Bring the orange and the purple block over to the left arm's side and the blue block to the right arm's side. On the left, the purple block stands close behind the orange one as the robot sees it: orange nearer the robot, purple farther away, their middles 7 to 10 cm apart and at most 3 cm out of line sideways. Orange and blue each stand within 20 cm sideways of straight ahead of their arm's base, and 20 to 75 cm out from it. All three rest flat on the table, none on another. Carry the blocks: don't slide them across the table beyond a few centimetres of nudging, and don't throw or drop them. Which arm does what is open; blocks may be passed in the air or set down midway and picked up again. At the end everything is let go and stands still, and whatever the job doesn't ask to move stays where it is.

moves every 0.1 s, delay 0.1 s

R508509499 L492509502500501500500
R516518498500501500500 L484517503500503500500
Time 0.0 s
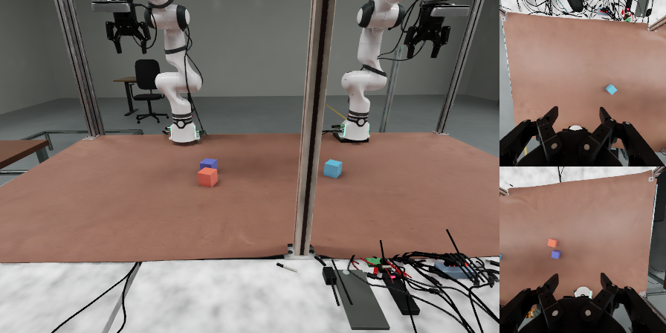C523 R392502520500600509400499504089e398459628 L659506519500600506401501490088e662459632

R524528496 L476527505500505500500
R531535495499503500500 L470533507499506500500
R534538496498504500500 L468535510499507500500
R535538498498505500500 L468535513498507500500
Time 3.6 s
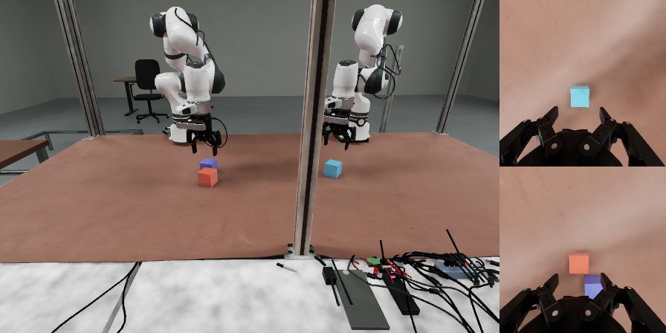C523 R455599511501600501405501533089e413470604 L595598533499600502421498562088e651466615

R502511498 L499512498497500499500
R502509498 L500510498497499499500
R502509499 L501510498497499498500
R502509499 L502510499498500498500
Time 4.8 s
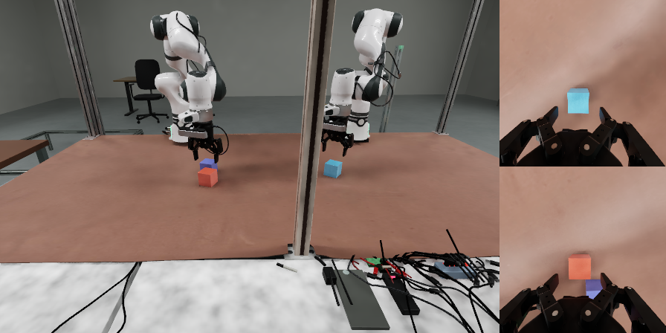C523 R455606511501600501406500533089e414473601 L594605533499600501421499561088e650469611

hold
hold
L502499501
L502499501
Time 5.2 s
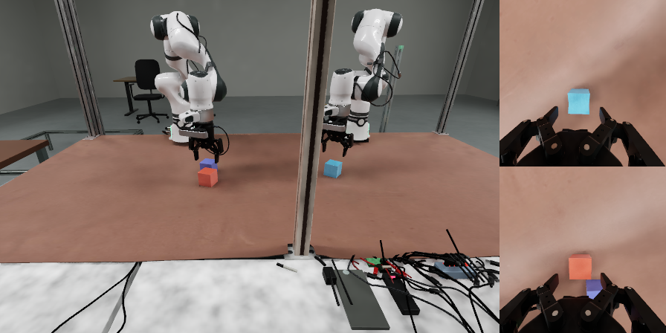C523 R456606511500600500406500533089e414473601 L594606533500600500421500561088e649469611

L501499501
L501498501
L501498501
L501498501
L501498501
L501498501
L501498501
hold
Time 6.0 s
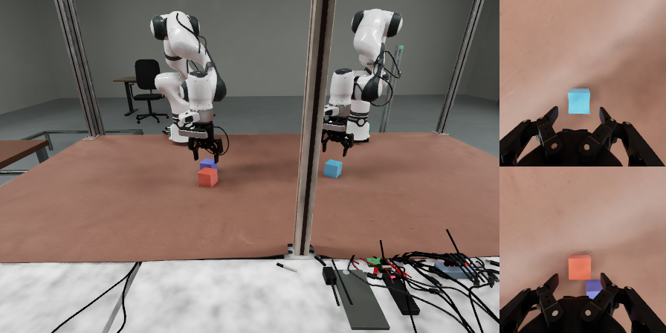C523 R455606511500600500406500534089e414472601 L595606533500600500421500561088e649469611

hold
hold
hold
hold
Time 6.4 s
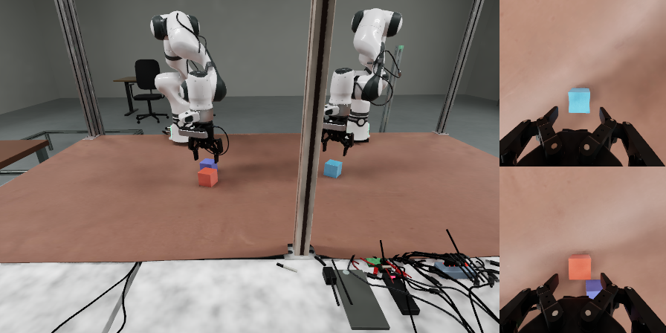C523 R455606511500600500406500534089e414472601 L595605533500600499421501561088e649469612

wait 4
R500512499500501499500 L501513500
R500524499500503499500 L502524501
R501538497 L501538499
R503548495 L499549497
R505551493 L496551495
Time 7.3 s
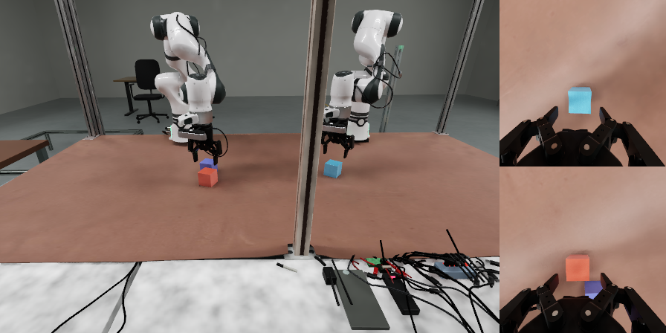C523 R454610512500600499406501535089e414473600 L596609534501600499421501561088e649470610

R506550491 L494550494
R505540490 L493539493
R505530489 L493529491
R505519488500501500460 L493517489500500501460
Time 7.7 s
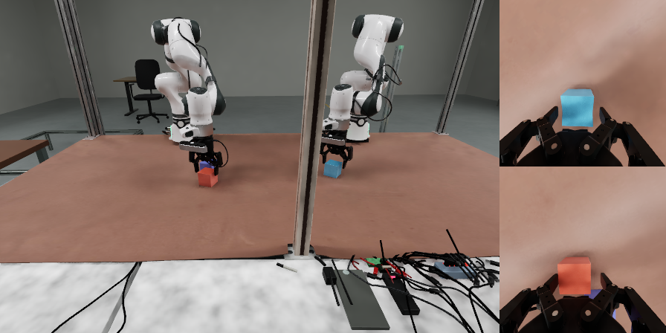C523 R454622513501600500406501535089e416478594 L597622535500600500421500561088e648475603

R505512488500501500460 L493510489500500500460
R505508489500501500460 L494507490500500500460
R505508490500501500460 L495506491500501500460
R504508491501501500460 L496506492500501500460
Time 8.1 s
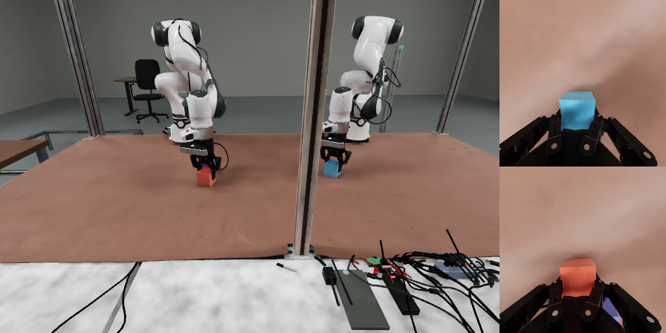C523 R455624512501600500406501535056e417479593 L596624534500600500421500561055e647476601

R504509492501501500460 L496507493500501500460
R504509492501501500460 L496507493501500500460
R503508494501501500460 L497507495501500500460
R503507495 L498506497
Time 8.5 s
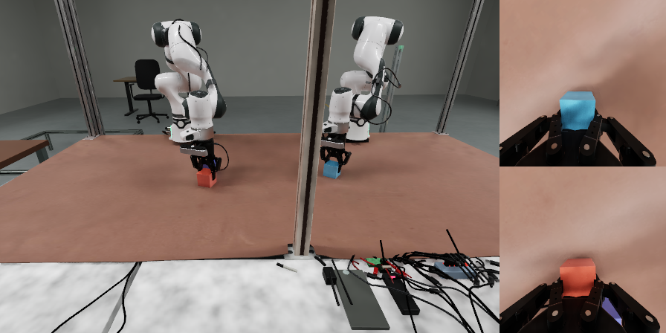C523 R455624511501600500407501536055e417480592 L595624533499600499421500561054e647477601

R502506496 L499504498
R502506497 L499504499
R502506498 L499504499
R502497498 L499495500
R502488498 L500486500
R502475498 L500473500
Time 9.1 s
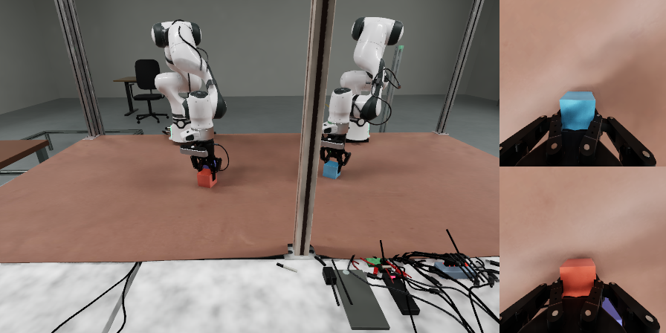C523 R455624510501600500407501536055e417480592 L595624532499600499421500561054e647477600

R501463500 L501461502
R500466503 L502464506
R499472507 L503470509
R499482509 L505479511
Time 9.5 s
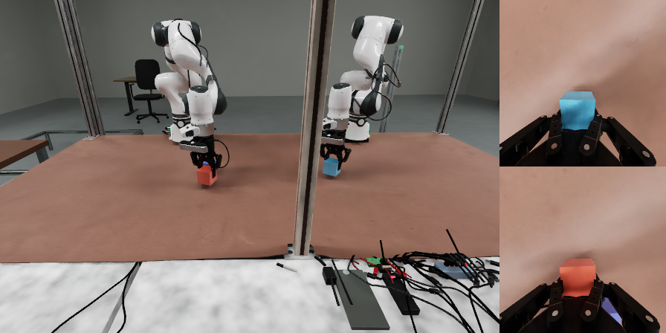C523 R456618507501600499407501536055e417479593 L594618529500600498421502561054e647476602

R499489510 L505487513503500501490
R499493511 L505491513503500501490
R499493511 L505492513503500501490
R499493510 L505492512
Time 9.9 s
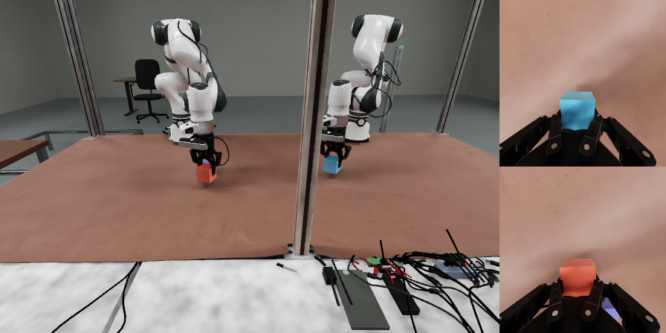C523 R456616507500600499407500536055e416478594 L593616529501600498421502561054e647474604

R500493509 L506492509
R500494506 L505494507
R500497504 L502496504
hold
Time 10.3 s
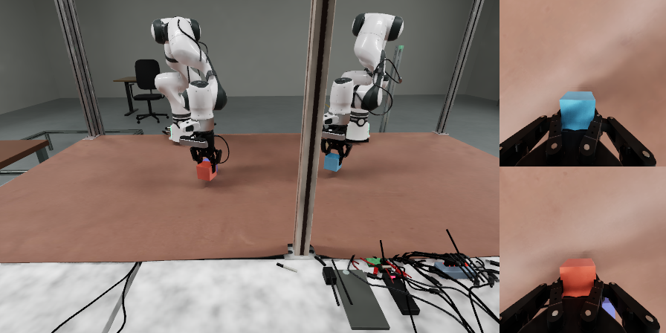C523 R456614509500600500407500536055e416477596 L595614532500600500421500561054e649473606

L498501500
R500502498 L498503498
R500502498 L498503498
R501502497 L498503498
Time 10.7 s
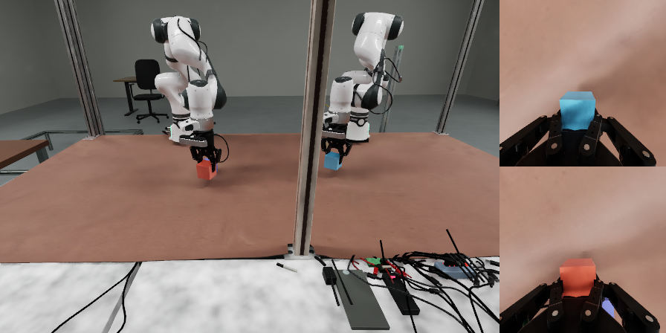C523 R456614510501600500407500536055e416476596 L595613533500600500421500562054e649472607

R501502498 L498503497
R502502498 L498503497
R501502498 L498503497
R501502498 L498503497
R501502498 L498503497
R501502498 L498502497
R501502498 L498501497
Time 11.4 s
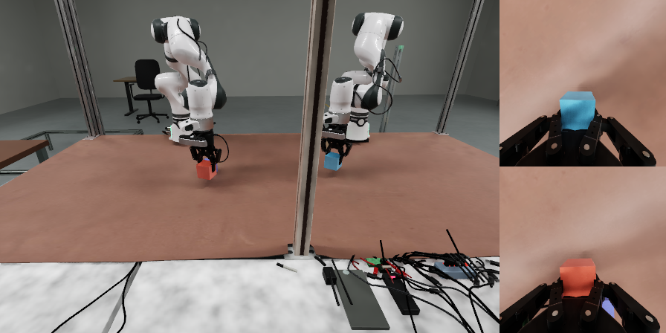C523 R456614510501600500407501537055e416476596 L595614533500600500421500562054e649472606

R501502498 L498500496
R501502498 L499500497
R501502497 L499500498
R501501497
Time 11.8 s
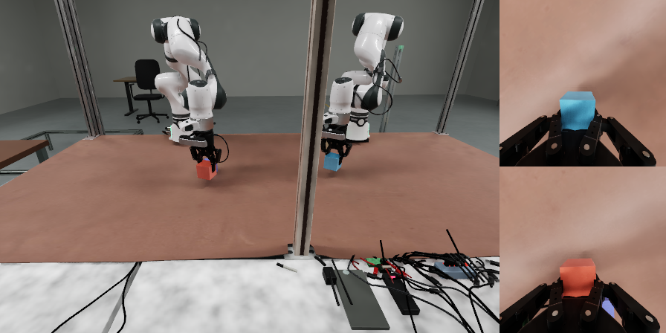C523 R456614510501600500407501536055e416476596 L595614532500600500421500562054e649472606

R501500497
R501500498
R500499498
hold
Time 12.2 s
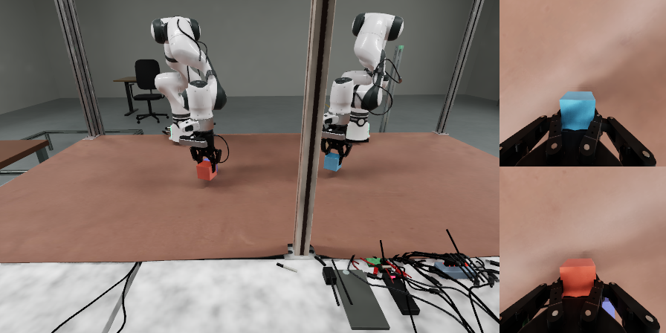C523 R456614510501600500407501536055e416476596 L595614532500600500421500561054e649473606

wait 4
R500488502500499501490 L495496498
R501475503 L490493496
R505462508500495501490 L483491494
R508451515500492501490 L479490494
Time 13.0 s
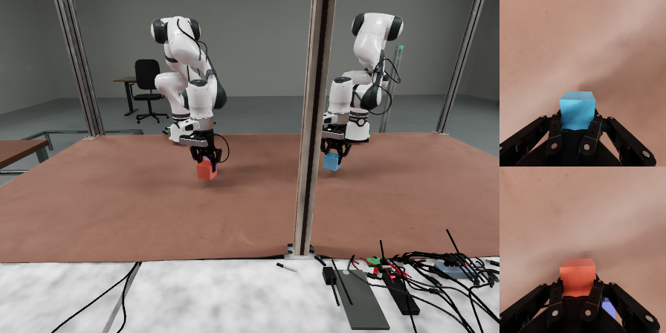C523 R456613509501600500406501535055e416476597 L593613531499600499422500562054e648473606

R507455518500493501490 L483493496
R509456524500492501490 L482494496
R510460530501490501490 L480495496502499499490
R514464537501488501490 L477495494
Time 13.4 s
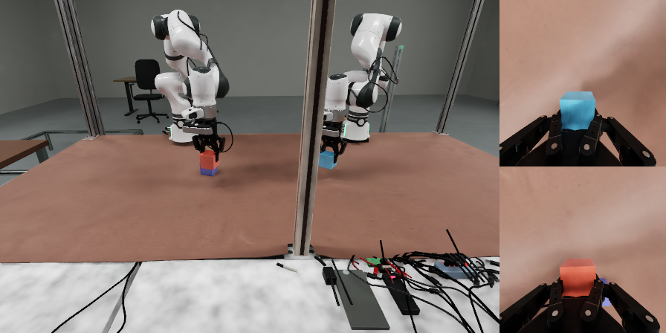C523 R460601510501600499404501528055e415472602 L588610529499600498422501563054e646473605

R516465541501486501490 L474495494503500499490
R518468544500485501490 L473496493
R518470546500484501490 L472497493
R518474548500484501490 L472498492502500499490
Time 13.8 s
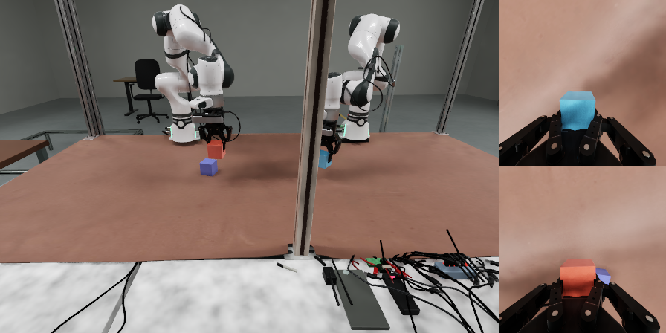C523 R467593518502600500401502513055e414468609 L580609527499600498423500564054e644475603

R518476548500484502490 L473498492
R518480548500483502490 L473499492
R519483548499483502490 L474499491501500499490
R519486548499483501490 L474500490501501498490
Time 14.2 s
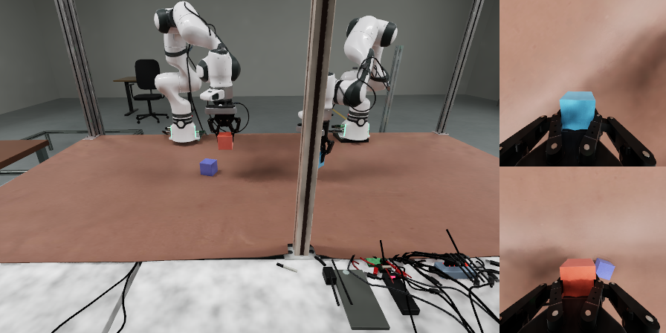C523 R476587529502600501400502496055e414465616 L572608525498600499424499565054e640479601

R518488548499483501490 L475500490
R518491548499483501490 L475501489
R517493547499483502490 L475501488501500498490
R518497546499484502490 L476502487500501497490
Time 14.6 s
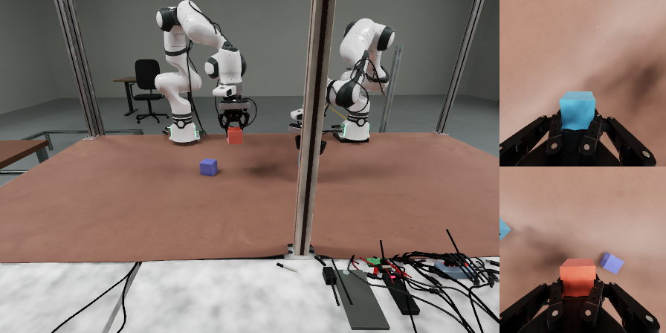C523 R485585540502600501403502478055e415463621 L563608523498600500425498566054e637483598

R518499545499484501490 L477503486
R517503544499485501490 L477504486
R517505542498486501490 L477504485
R517510540498487501490 L477505485500500497490
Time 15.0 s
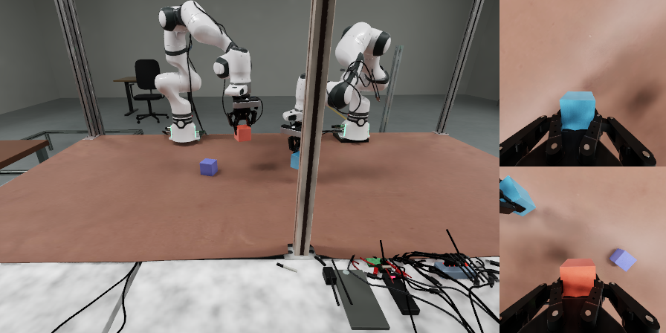C523 R493586552501600502408502462055e417462624 L555608521498600501426498568054e633488595

R517513539498488501490 L478506484
R515519536497489501490 L478508483
R514525532497490501490 L479509483499500497490
R512532527497492501490 L480511483499499497490
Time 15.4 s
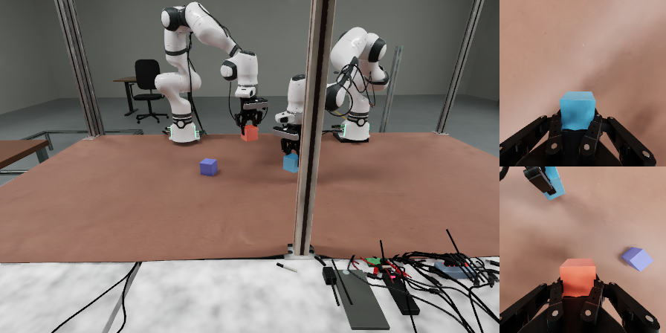C523 R500590564502600503413503451055e419462625 L547610518497600501427497569054e628494593

R511538523498495501490 L480513484499499497490
R509543518498498502490 L482516484499499497490
R507546514498500502490 L484519485498498497490
R505548510497501502490 L489522486498498497490
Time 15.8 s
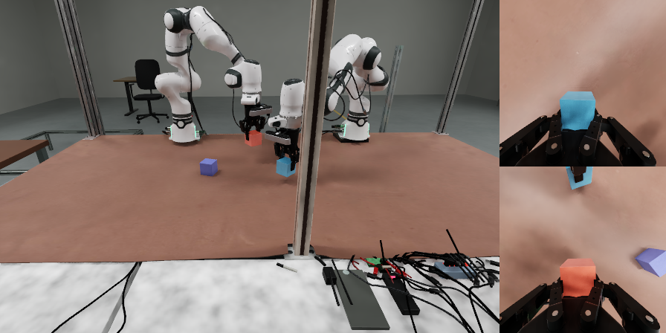C523 R505600571502600503416503446055e422465622 L539614516497600501428497569054e623502591

R503545508497502502490 L494522488499498497490
R500536505497502502490 L499517489499498497490
R498529503497502501490 L502513489499498497490
R497523501497501501490 L504508490499498497490
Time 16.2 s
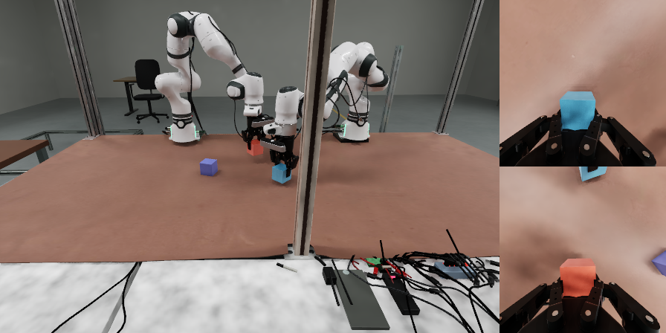C523 R507613573501600503416503446055e427469615 L536621515497600501428497569054e620509589

R497519500497501501490 L505506491499498497490
R497517500497501502490 L506504493499498497490
R497515500497502502490 L506504493499499497490
R498513500497502502490 L507504494498499497490
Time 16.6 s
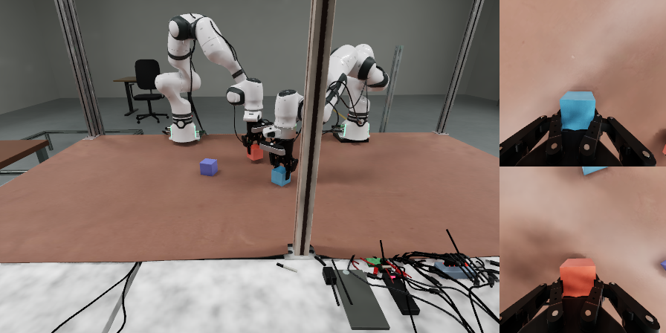C523 R506619574502600503416503445055e430471611 L535623514497600501428497569054e619511588

R499512500497502501490 L507504493498499497490
R499511499497501501490 L507504493498499497490
R499511499497501501490 L506505493499498497490
R499510499497501502490 L506506493499498497490
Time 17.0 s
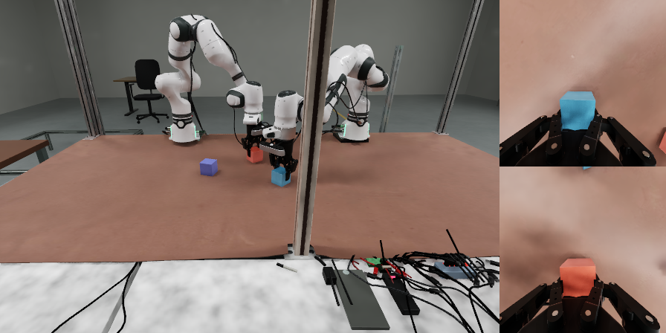C523 R506622574502600503416503446055e431473610 L535624514498600501428497569054e619512588

R500507499497502502490 L506505493499498497490
R500504499497502501490 L506505493499498498490
R500502499497501501490 L506504493498498498490
R500502499497501501490 L506504493498498498490
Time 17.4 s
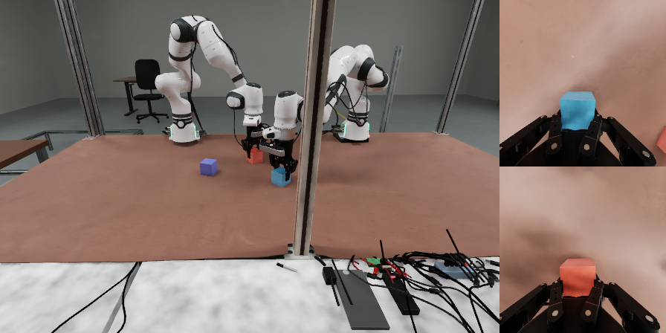C523 R506623574501600503416503446055e432474609 L535624514498600501428498569054e619512588

R500502499497501501490 L506504493498498498490
R500502500497501501490 L506504494
L506504495
L505504496
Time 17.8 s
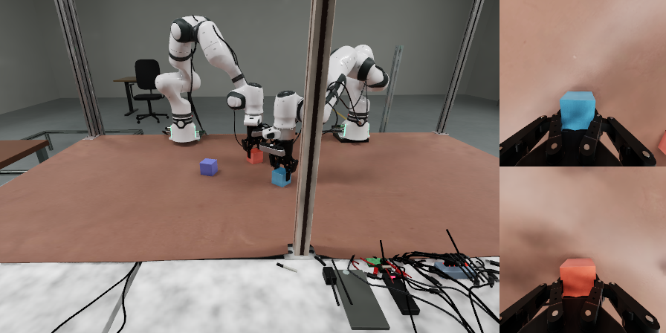C523 R506623574500600501416501446055e432474609 L535624513499600500427499568054e618512588

L505504497
L505504497
L505503497
L505503497
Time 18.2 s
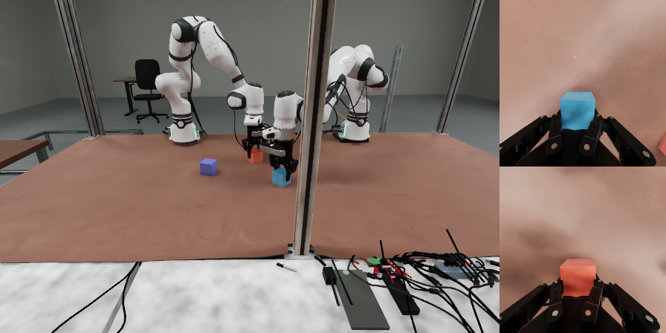C523 R506624573500600500416500446055e433474610 L536624513499600500427500568054e618513588

L505503497
L505503497
L505503497
L505503497
L505503497
L504504497
L504503497
L504503497
L504503497
L505503497
L504503497
L504503497
L504503498
R498500500500500500535 L504503498500500499535
R498500500500500500535 L504503498500500499535
R498500500500500500535 L504503498500500499535
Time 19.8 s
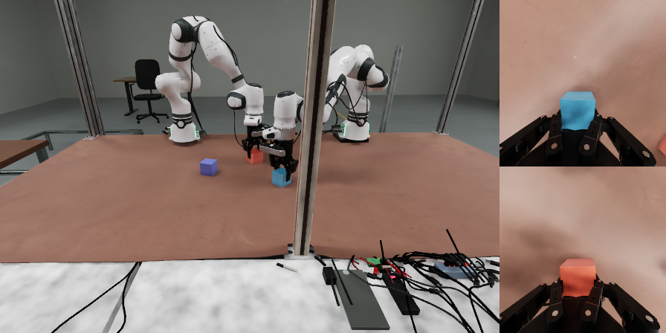C523 R506624574501600500416501446059e433474610 L536624513499600500427500568057e618513588

R499499500500500500526 L503502498501500500527
R502497498500500500514 L501499499501500500515
R503496497 L500495500
R503496497 L500494501
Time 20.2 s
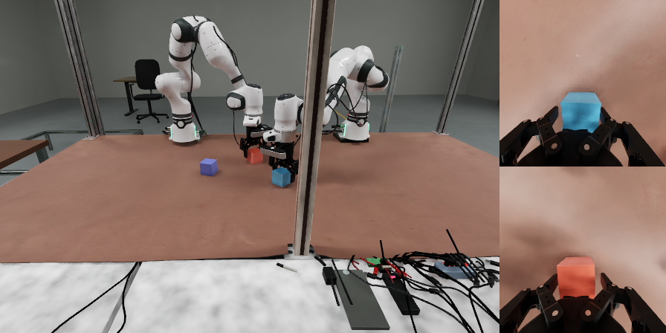C523 R505625574500600501416500446090e432474609 L537626512500600499427501568088e618514588

R503496498 L500495502
R503497498 L500496503
R503497499 L500498503
R502498500 L501499502
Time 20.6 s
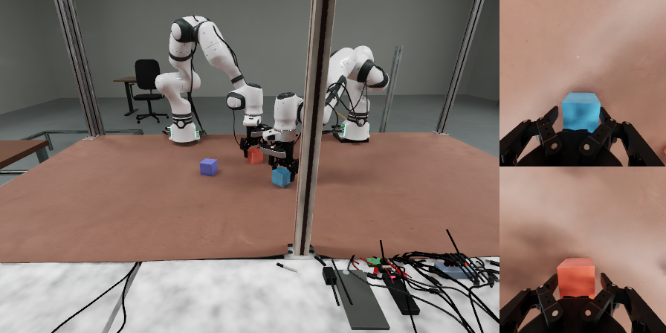C523 R506624573500600500416500446090e432474609 L536625512500600500426500568088e618514588

L501499502
L502499501
R499488502 L501487501
R499476501 L501475501
